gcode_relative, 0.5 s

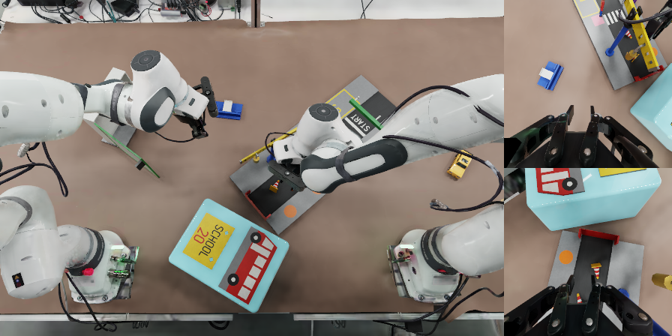R 214 -94 85, -21 14 -97, 61 79 -1, 37. L 376 189 161, 2 -22 -97, -97 -26 4, 35. Camera -80 21 1045, 34 1 -94, 0 -100 -1

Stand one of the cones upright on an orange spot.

T1 G91 G1 X-1.1 Y0.0 Z0.4 A0.0 B0.0 C0.0 S36.4
T2 G91 G1 X10.1 Y29.7 Z1.5 A2.2 B-0.4 C14.5 S35.7
